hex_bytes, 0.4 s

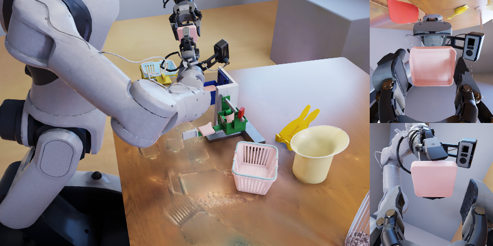R 13 469 1104, -3 -32 95, 17 93 32, 81. L 11 466 1136, 7 53 -85, 99 -17 -2, 61. Camera 822, 0 59 81, 100 0 0

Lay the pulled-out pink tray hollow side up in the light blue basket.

822818422581505529B2098676774A8019107B79F9
